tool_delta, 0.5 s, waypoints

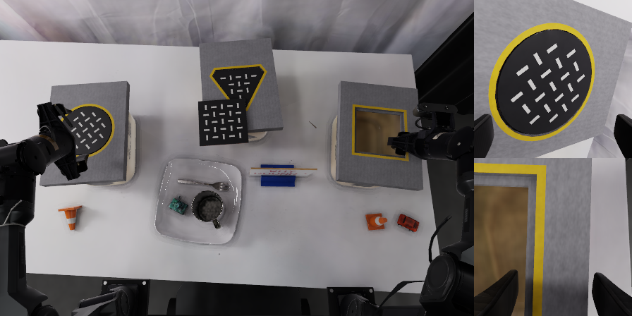R 436 713 247, 4 94 34, 99 1 -13, 63. L -383 631 242, -12 84 53, -21 -54 81, 100. Camera 859, -1 96 29, 100 1 0

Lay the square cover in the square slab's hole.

R516491453502502501501 L500500500500500500499
